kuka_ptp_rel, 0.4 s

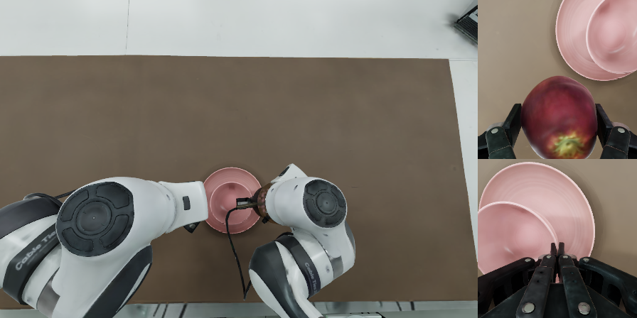R joints 24 6 10 -126 17 139 19, 452 -42 76, -2 25 -97, 6 -97 -25, 4. L joints -28 -6 -7 -121 -1 116 5, 448 138 181, 0 0 -100, -58 -81 0, 73. Camera 469 5 759, 15 -2 -99, 0 -100 2

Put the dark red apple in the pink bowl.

R: PTP_REL {A1 0.04, A2 1.08, A3 -0.10, A4 -0.08, A5 0.14, A6 0.80, A7 -0.36}
R: GRIP(0.1)
L: GRIP(33.5)
